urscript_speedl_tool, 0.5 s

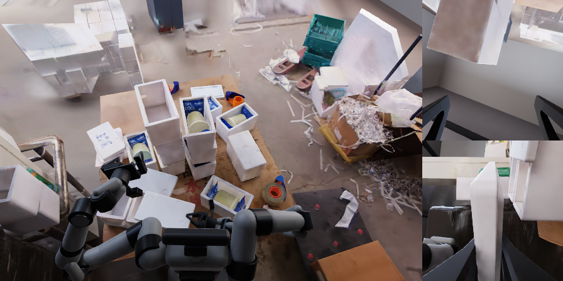R -81 1144 349, -96 -3 27, -3 100 1, 21. L -272 735 432, -2 35 94, -95 28 -12, 89. Camera 1382, 2 82 57, 100 -2 0

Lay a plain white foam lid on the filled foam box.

speedl(in_tool([0.044, -0.016, -0.116, 0.00, 0.08, -0.01]), a=5) # right
rq_move(206) # right
speedl(in_tool([0.000, 0.000, 0.000, 0.00, 0.00, 0.00]), a=5) # left
rq_move(3) # left
